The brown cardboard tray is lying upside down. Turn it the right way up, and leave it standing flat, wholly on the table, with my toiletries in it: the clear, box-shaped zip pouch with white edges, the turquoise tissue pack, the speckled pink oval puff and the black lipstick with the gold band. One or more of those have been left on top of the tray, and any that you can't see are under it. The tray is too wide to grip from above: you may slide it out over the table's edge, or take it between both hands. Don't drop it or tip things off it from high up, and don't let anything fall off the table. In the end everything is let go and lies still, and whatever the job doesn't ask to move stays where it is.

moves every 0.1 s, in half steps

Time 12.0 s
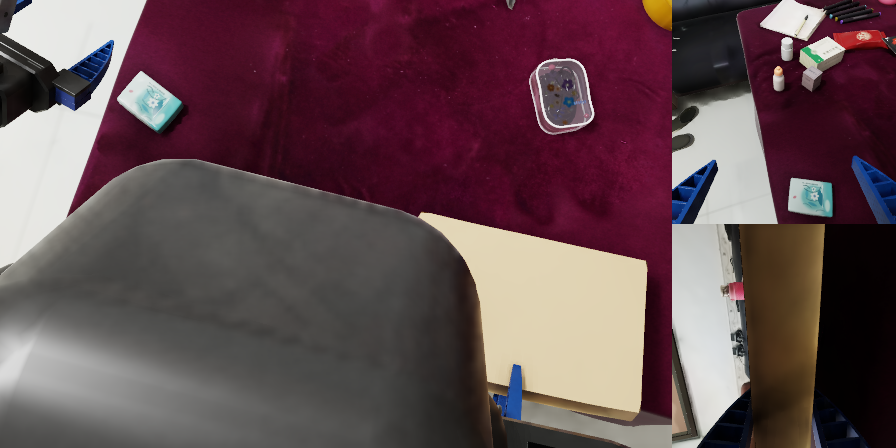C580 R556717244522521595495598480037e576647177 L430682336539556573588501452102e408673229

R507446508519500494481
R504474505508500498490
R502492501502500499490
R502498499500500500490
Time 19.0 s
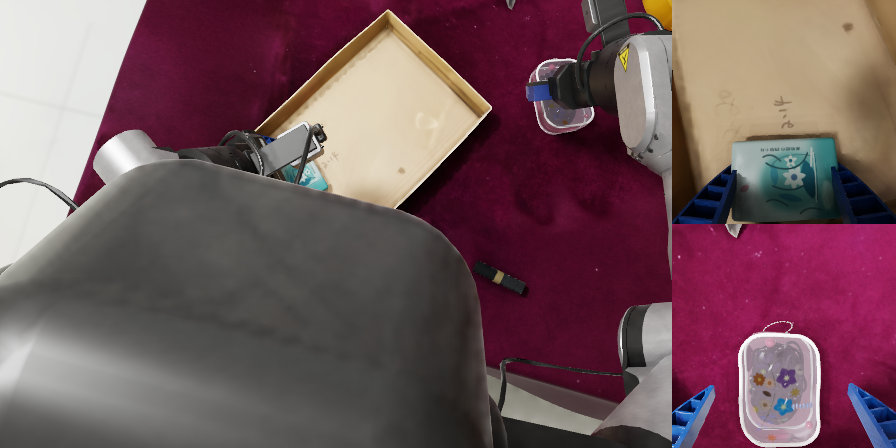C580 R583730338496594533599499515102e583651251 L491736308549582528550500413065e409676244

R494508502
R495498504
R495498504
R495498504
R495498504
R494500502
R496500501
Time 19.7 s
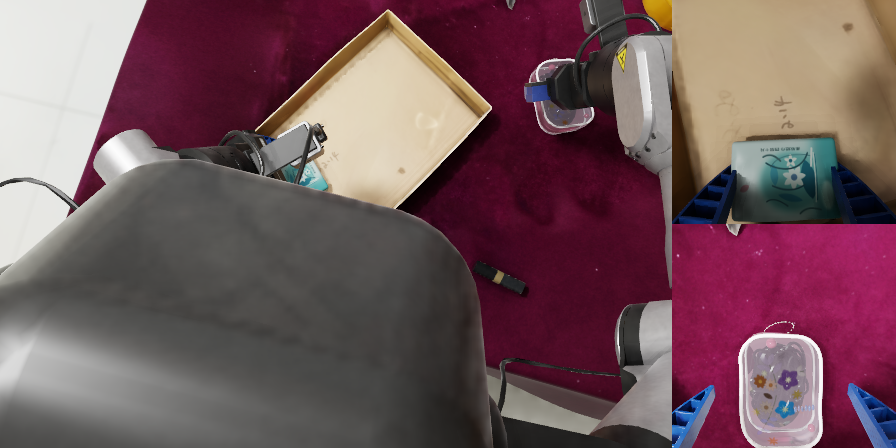C580 R582730338495594534599500515102e582651251 L491736308549582528550500413065e409676244

hold
hold
hold
R500518500500500500491 L500500500500500500530
R500534500500500500491 L500498500500500500530
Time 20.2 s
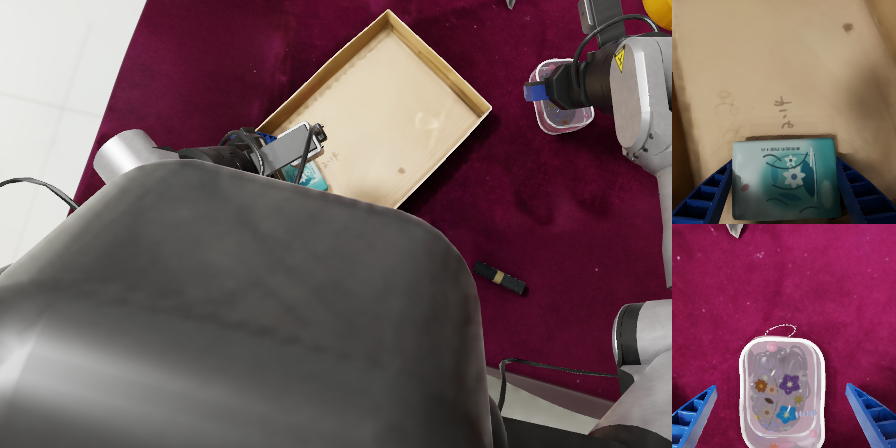C580 R582731339495594534599500515099e582651251 L491736308549582528550500413074e409676244

R501542496500500500481 L500472500500500500520
R499538496500500500481 L500446500
R501528496498500499481 L475418501501502502500
R501516496498500499481 L449406498
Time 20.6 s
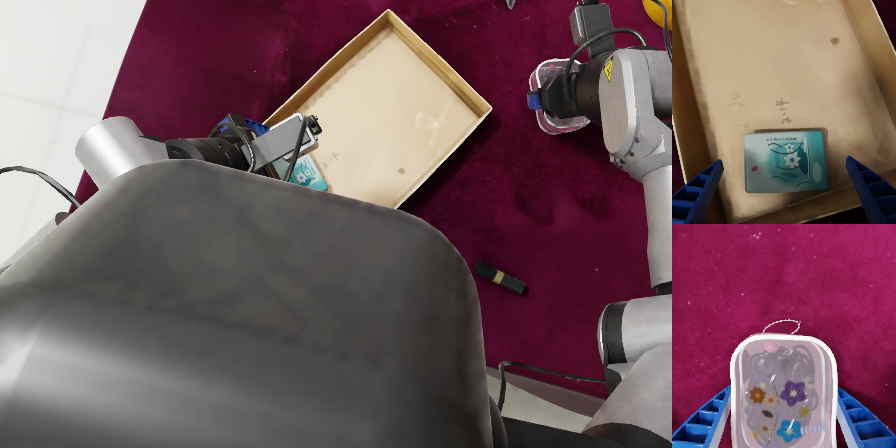C580 R582738338495594534599500515070e579653252 L488724307549583526549499413093e405674245

R500504500500500500481 L412438499500504508500
R500502500500500500481 L383476491500508513500e397442510
R502472499500500500481 L367494489498508515500e384424501
R502442499500500500491 L367494489498508513500
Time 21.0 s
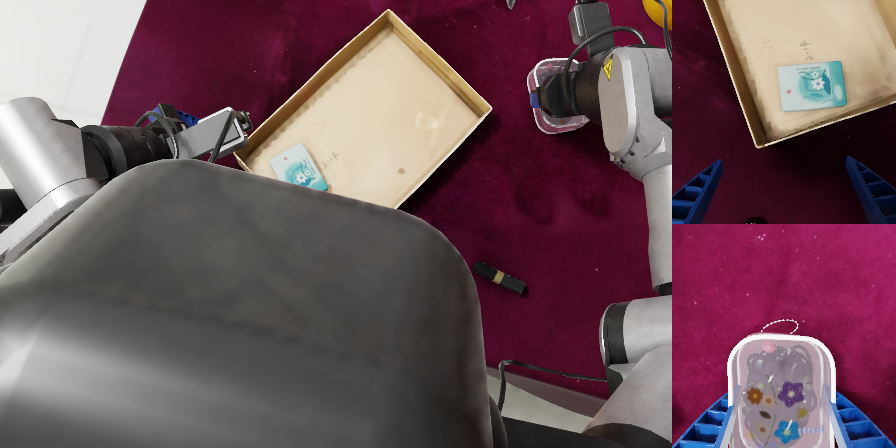C580 R581735338495594534599500515062e580652252 L466719305544587523544502410093e387663246

R482412501501494498491 L371500488496510514500
R455400497499488498491 L372506490496510516500
R410434498502474499490 L403530496499504511500
R383472499502462499490 L432554497
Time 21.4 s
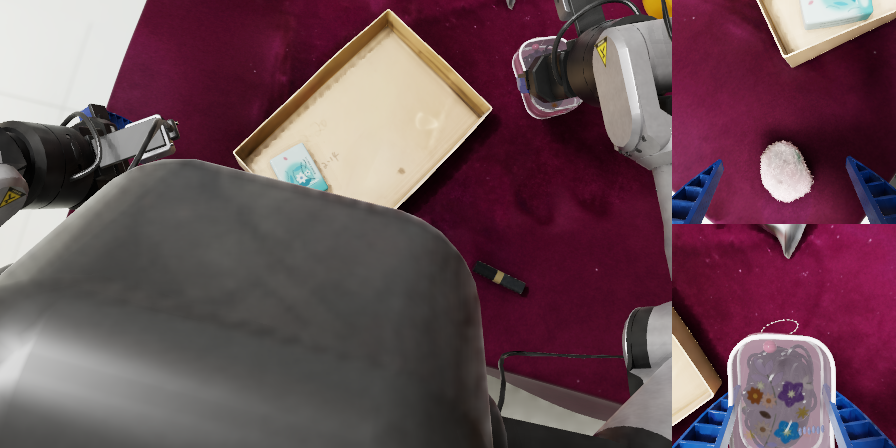C580 R569720337491594533596500527062e583650251 L444722304538590520538504408093e375650242

R364498490500458500490 L470552496
R362498491500460500490e481498527 L491542498
R362498491500460500490e479492535 L504520499
R364498492501458498490 L502506499
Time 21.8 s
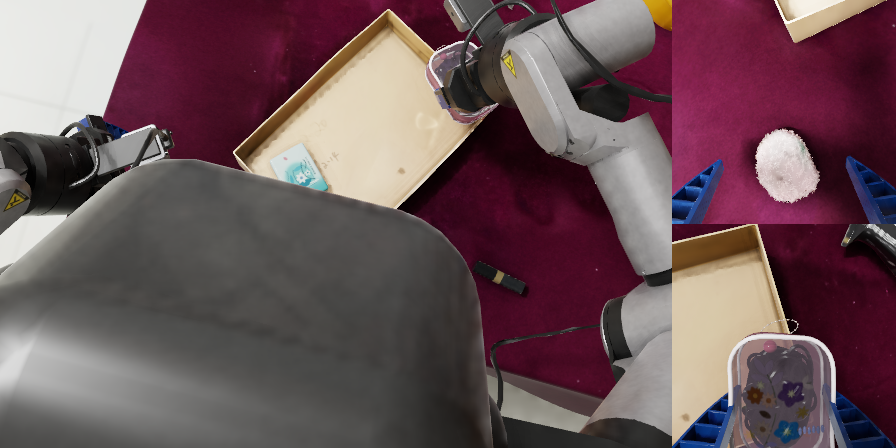C580 R541720336482594529585500553062e578651256 L442729304538591519539503408093e376651240

R369506493500456500490
R371512494500456500490
R411534501499476498490
R442554507500492500490e461504524
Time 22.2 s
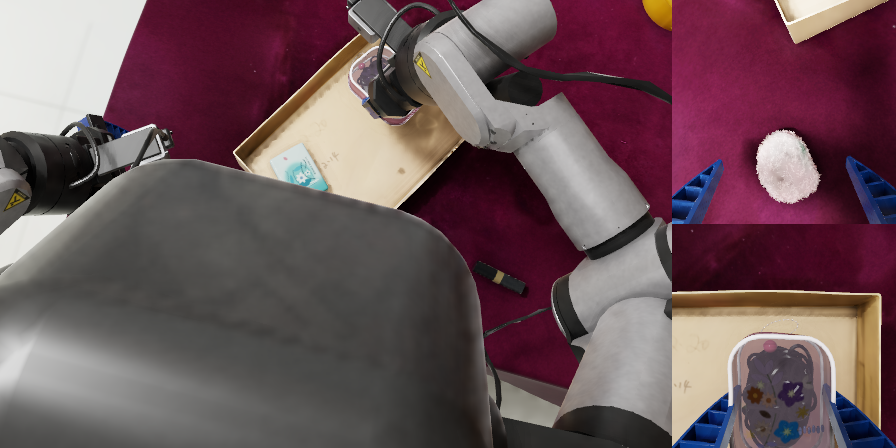C580 R518725335475594525570500571062e568653263 L442729304538591519539503408093e376651240

R478560502e479502513
R496550499
R502542499
R502538499
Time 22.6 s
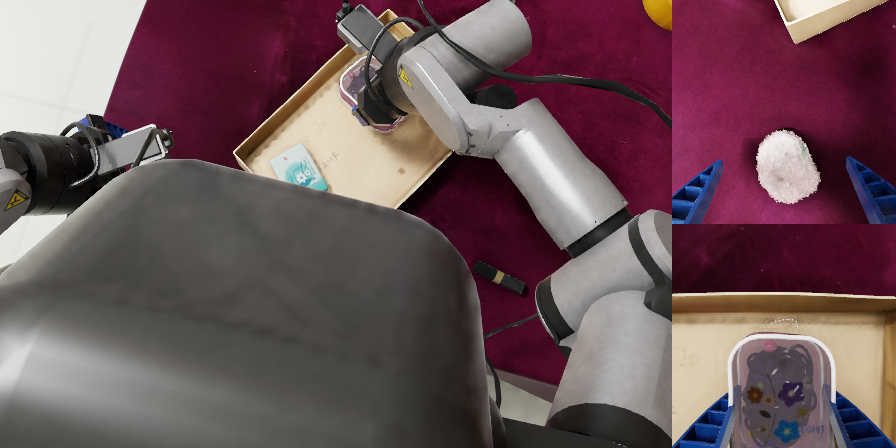C580 R516734336475594525570500571062e565654264 L442729304538591519539503408093e376651240

R501524498
R501510498
hold
hold
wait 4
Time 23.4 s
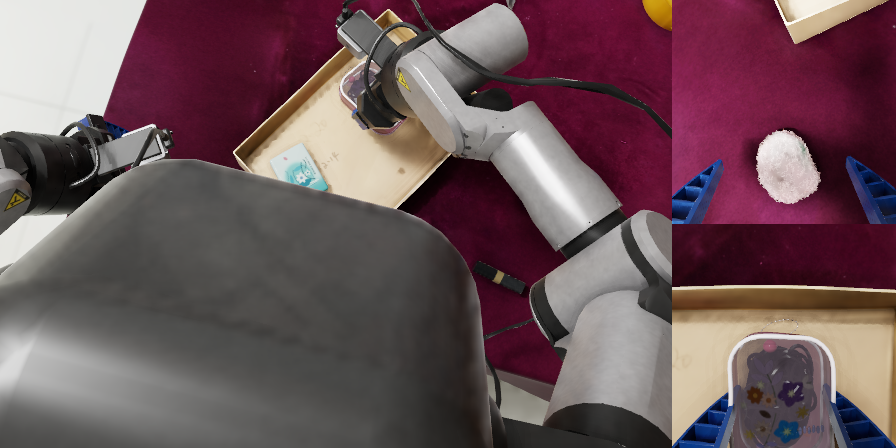C580 R516736336475594524570500571062e564654264 L442729304538591519539503408093e376651240

R502498499499500498533 L498516501498500501490
R500498500500500500533 L496532499498500501490
R500466500500500500523 L498536501500500500481
R500434500500500500505 L500534500500500500481
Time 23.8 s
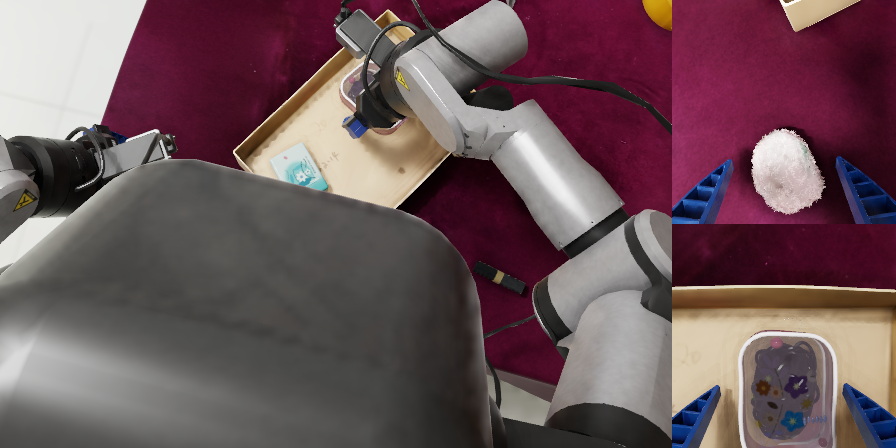C580 R516733335476594523570501571094e566653263 L442735304538591519538503408074e377653240

R527416471499494496500 L500522500500500500481
R552418435498490492500 L500510500500500500481
R575456402495486491500 L501504502500500500481
R581486386495482489500e598460437 L501502502500500500481
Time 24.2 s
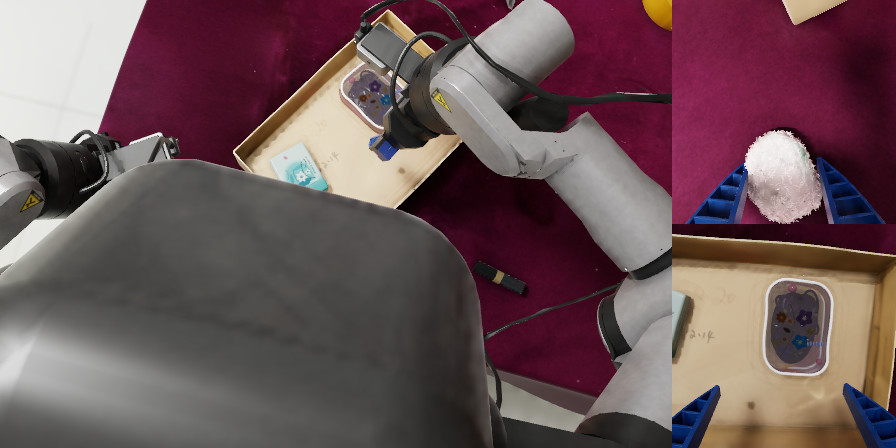C580 R526720321478596519564499577094e580648257 L442737304537591518538503408046e378654240

R590502375492482488500e597450432 L501500502500500500481
R591502377492480486500 L500500500500500500481
R588504374490482488500 L502468501500500500481
R586502374490482488500 L507436502500500500490
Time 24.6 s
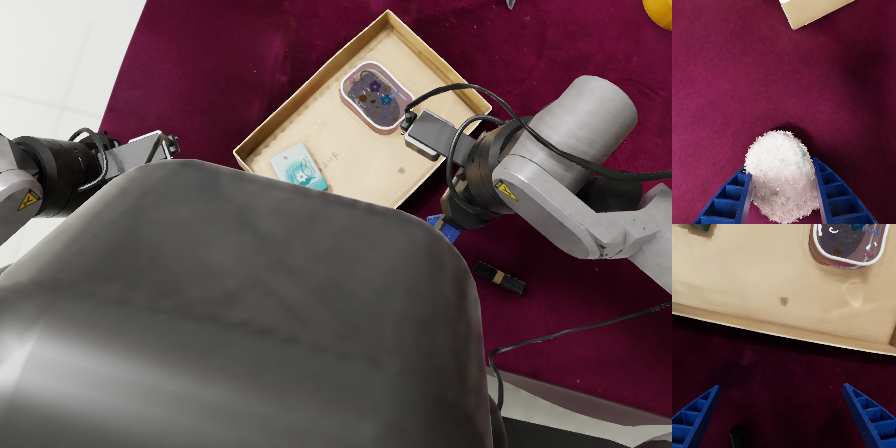C580 R541720299483598512554499584094e595640244 L442735303537591518538502408042e378654240

R586506376490480486500e559432426 L553430518501506498490
R583510379491478484500e548428431 L596442528501512498490
R565540403493486490500 L631460540503518495490
R542570431495496497500 L640478542501520496490
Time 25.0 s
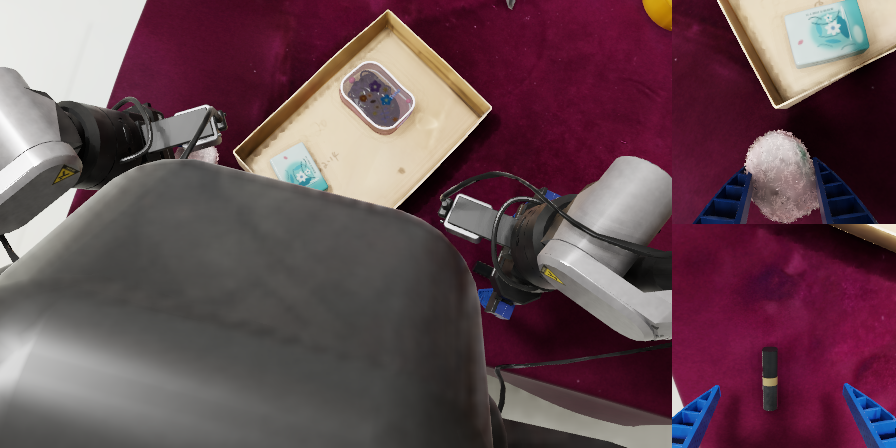C580 R556726277490599506541499591094e604630230 L461724309540591514531502405042e385660255

R522568462 L642490541499518496490
R510552478 L642488543501518496490
R499526496 L639492540501520496490e591506609
R501510496 L639494540501522496490e592490606
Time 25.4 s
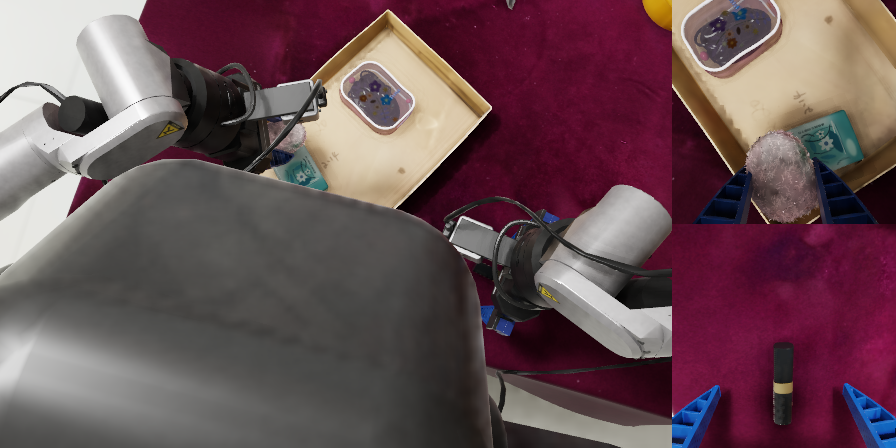C580 R558734273490599505542500591094e603633227 L489723317544589508518500402042e404667274

L608520533499514498490
L584540523499506498490
L542552508
L520548503
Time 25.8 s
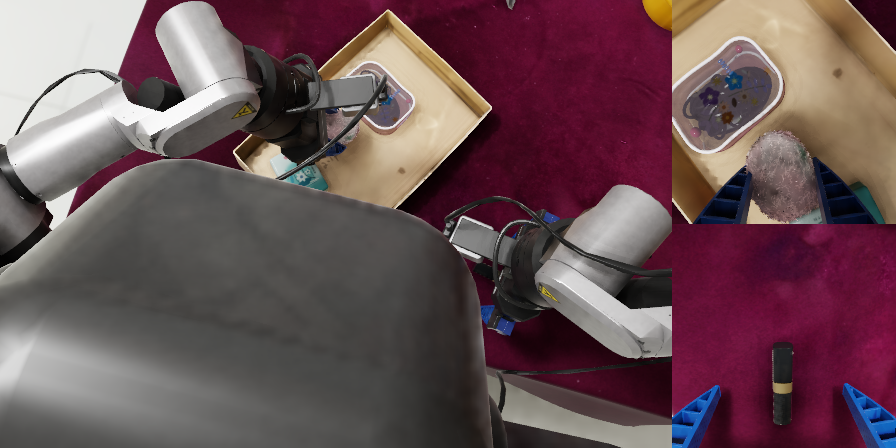C580 R558734273490599505542500591094e603633227 L504729321545589506513500401042e417667282

L502544499e504500501
L499540498e500500500
L498522501
L500506500
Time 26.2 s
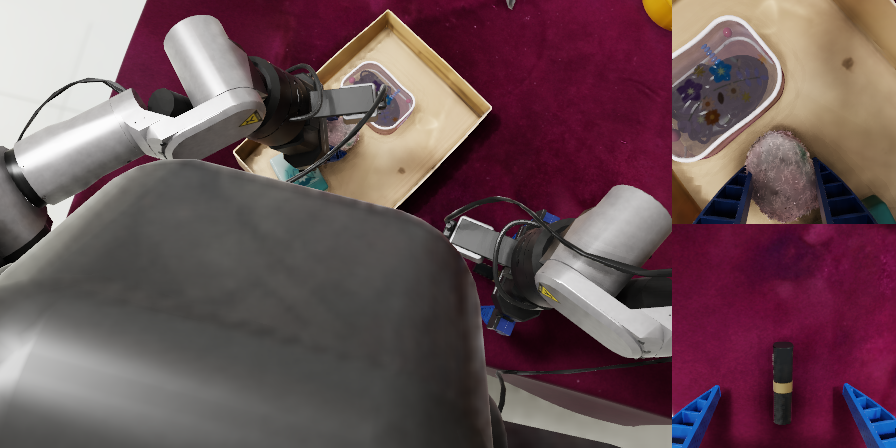C580 R558734273490599505542500591094e603633227 L504736321545589506513500401042e418668282

hold
hold
R500510500500500500460 L500498500500500500532
R502522499500500500460 L500498500500500500532
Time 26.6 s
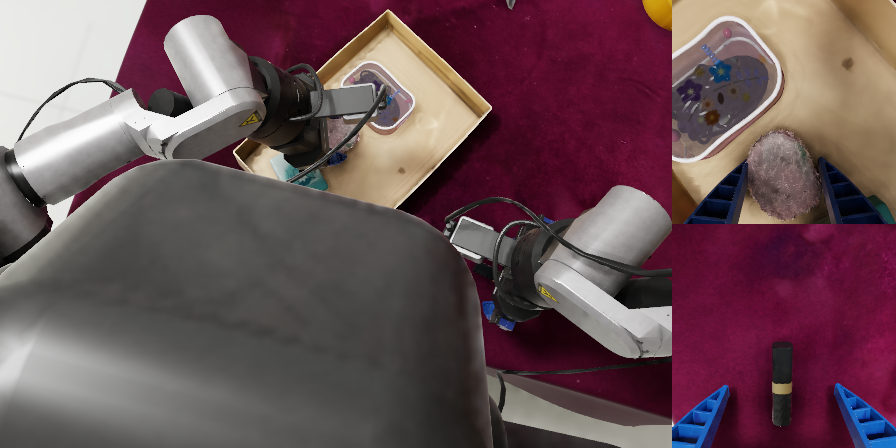C580 R559735273490599505542500591081e603633227 L504736321545589506513500401051e418668282

R500526500500500500460 L500470500500500500521
R500524500500500500460 L500444500
R498516501500500500460 L478412511
R500508500500500500467 L452398514
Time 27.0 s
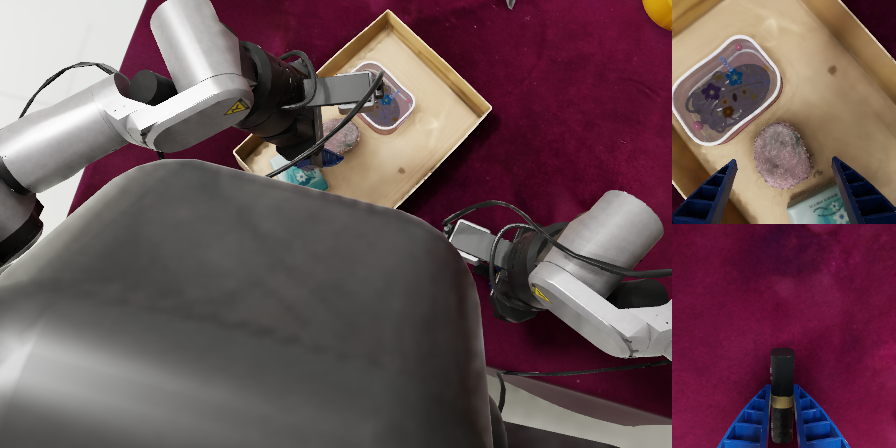C580 R559739273491599504542500591016e601636227 L501724321545589505513499401072e413664284

R497474503500500500484 L413422524
R495444504500500500485 L388450525e394442502
R467426537502490499485 L369470524e387432492
R439428562504480499485 L373468527
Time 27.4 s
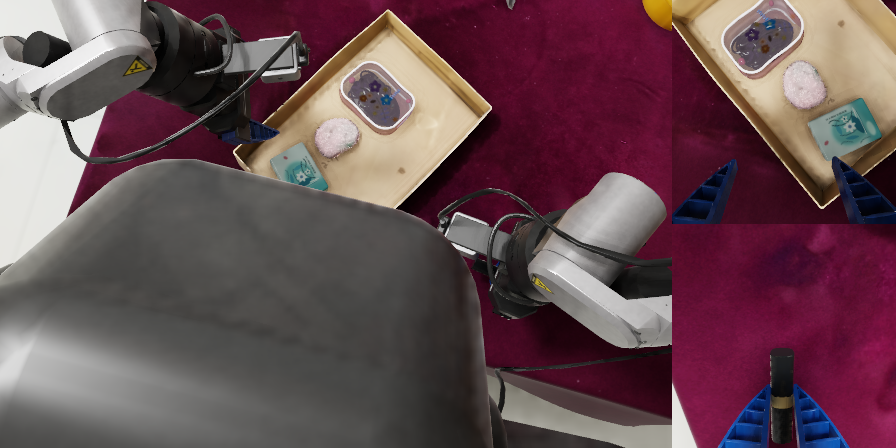C580 R555730275491600502538501592016e601634232 L479713325545589505512500401072e394653284

R405450587505472503490 L372468526
R396474593503470503490 L372468526
R392484595502470501490 L374470525
R394486592502470501490e423508619 L374472525
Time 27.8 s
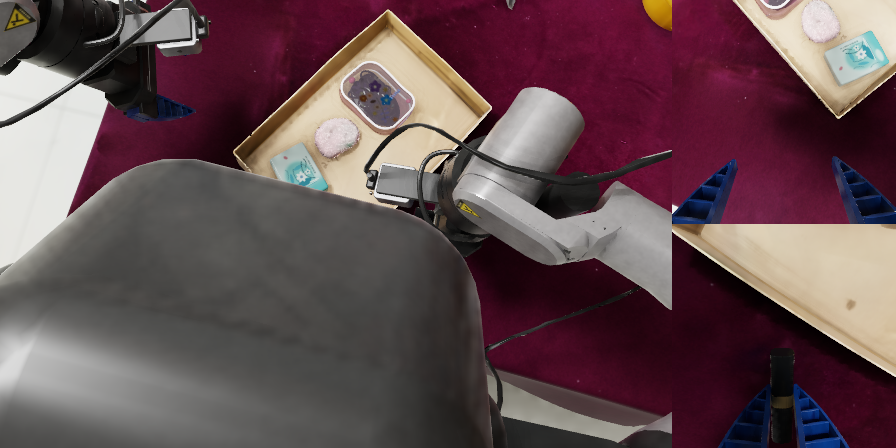C580 R535725292490599501518501598016e590641251 L454706330546589505511500401072e379642278

R395490590502466501490e417492614 L390476522e452440471
R404492591504464499490 L406478520e464448477
R425518564502478499490 L433484514
R449544540500494500490 L453490510
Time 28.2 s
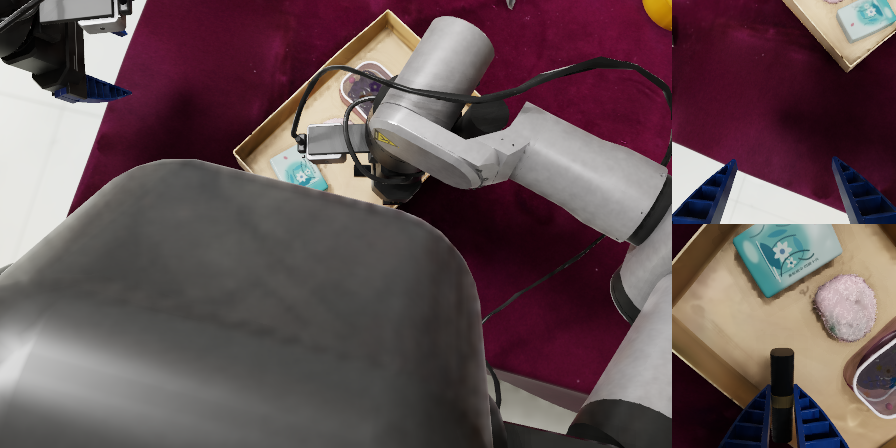C580 R517727307489599500500500600016e575641268 L437702333545589506512500401072e373633273

R480554516e467500522 L476496503
R492546507e484494515 L490498501
R506536505
R502532501
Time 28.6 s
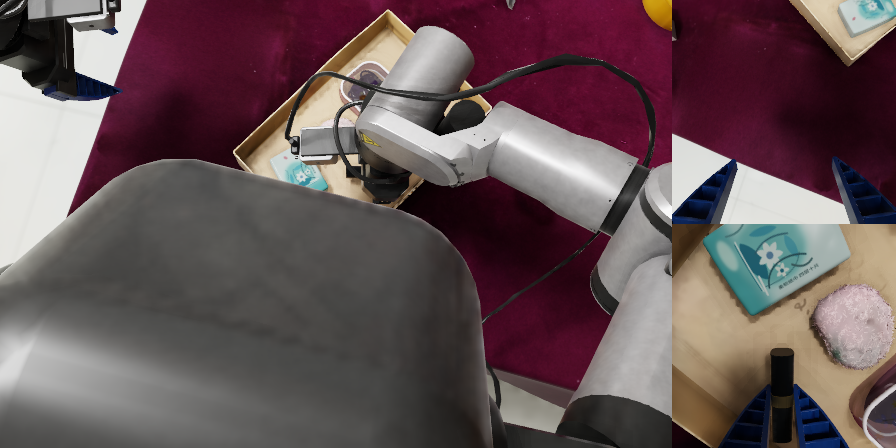C580 R516736308489599500500500600016e570642270 L436702333545589506513500401072e372632273

R500520500
R499506498
hold
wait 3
R499498502502500499525
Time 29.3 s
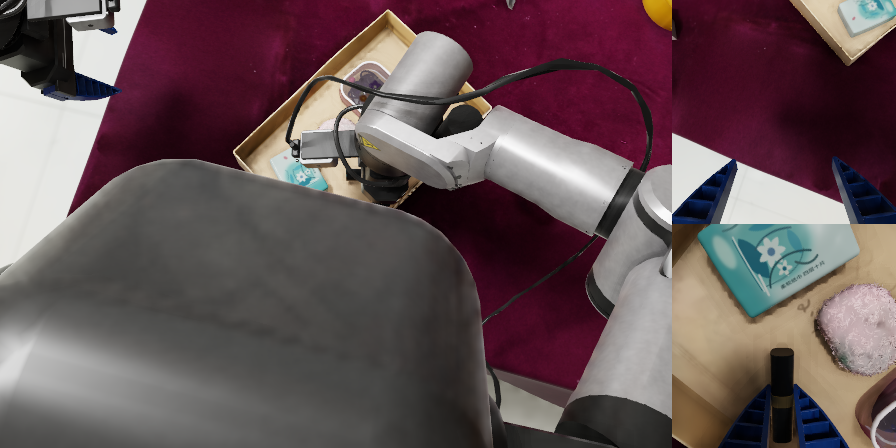C580 R516737308489599500500500600016e569643270 L435702333545589506513500401072e372632273

R499498502502500499525
R500472500500500500520
R500444500
R518408505e538438514
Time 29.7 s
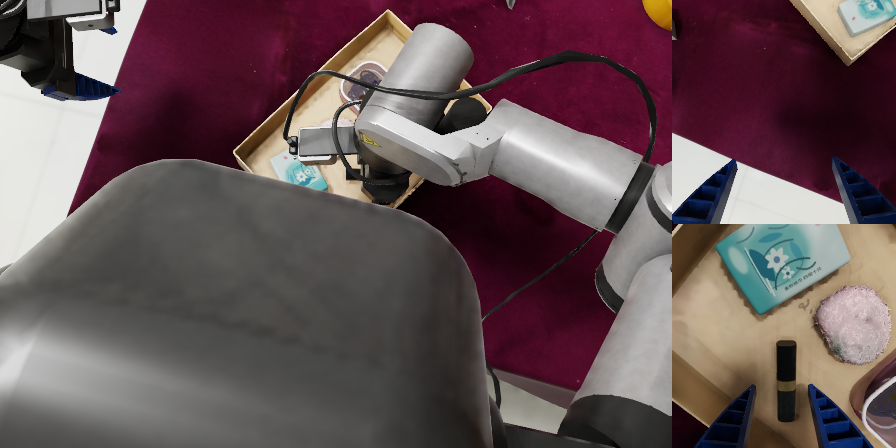C580 R515730307489599499500501600040e573639270 L435702333545589506513500401072e372632273

R534386502e553418509
R573394499
R591410492
R595430490
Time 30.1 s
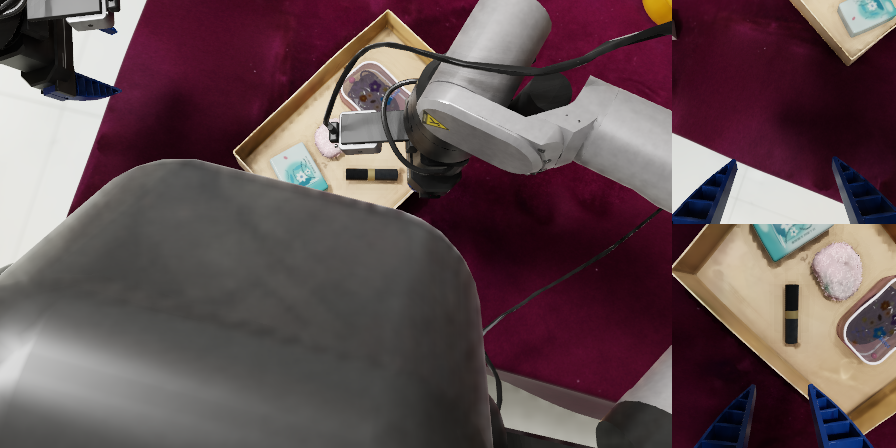C580 R527712305489599499499501600040e584626268 L435702333545589506513500401072e372632273

R579442493e556430465
R557460494e537438477
R544470500
R520486498
